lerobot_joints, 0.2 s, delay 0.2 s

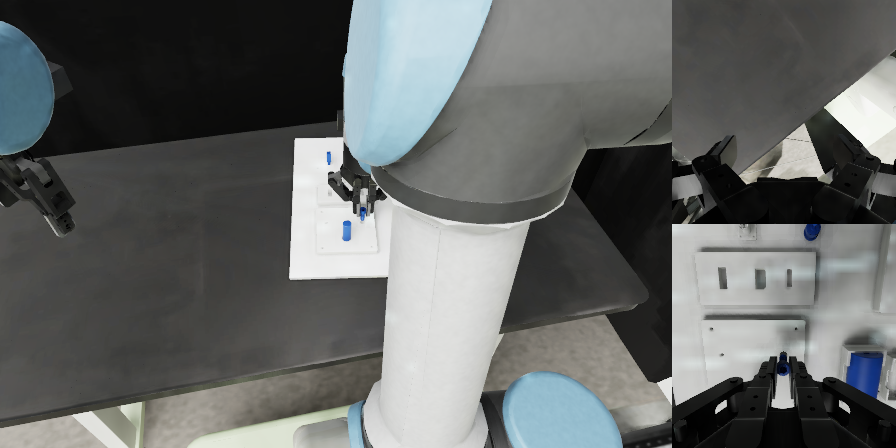R joints -188 -79 123 -134 -90 3, 474 -178 60, 0 0 -100, -19 -98 0, 11. L joints -204 -117 116 -88 -90 18, 324 251 303, 0 1 -100, -67 -74 -1, 85. Camera -111 2 703, 65 -14 -75, -22 -98 0
{"right_j1.pos": -187.5, "right_j2.pos": -79.1, "right_j3.pos": 123.4, "right_j4.pos": -134.2, "right_j5.pos": -90.1, "right_j6.pos": 3.2, "right_grip.pos": 13, "left_j1.pos": -204.2, "left_j2.pos": -117.5, "left_j3.pos": 116.2, "left_j4.pos": -88.4, "left_j5.pos": -89.7, "left_j6.pos": 17.5, "left_grip.pos": 100}

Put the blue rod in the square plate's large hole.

{"right_j1.pos": -187.6, "right_j2.pos": -78.6, "right_j3.pos": 123.5, "right_j4.pos": -134.8, "right_j5.pos": -90.1, "right_j6.pos": 3.2, "right_grip.pos": 0, "left_j1.pos": -204.2, "left_j2.pos": -117.5, "left_j3.pos": 116.2, "left_j4.pos": -88.4, "left_j5.pos": -89.7, "left_j6.pos": 17.5, "left_grip.pos": 100}
